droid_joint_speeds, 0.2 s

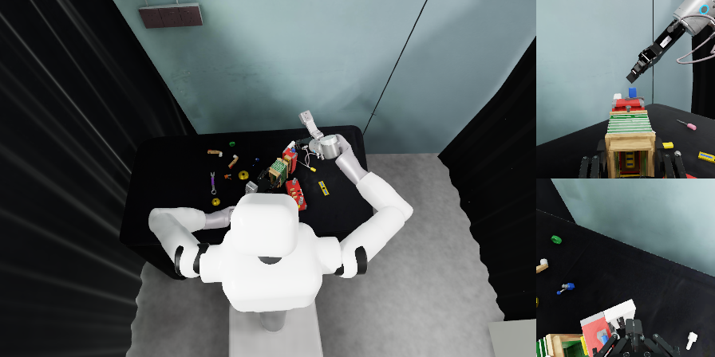R joints 63 48 -62 -91 79 47 -10, 591 -135 198, 60 37 -71, 53 -85 1, 0. L joints -55 33 109 -90 -44 -40 39, 458 -21 136, 79 -60 10, -61 -80 0, 58. Camera -193 4 1278, 48 0 -88, 0 -100 0

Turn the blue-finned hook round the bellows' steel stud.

[0.00, 0.00, 0.00, 0.00, 0.00, 0.00, 0.00, 1.00, 0.00, -0.01, -0.02, 0.01, -0.02, 0.00, -0.03, 0.77]
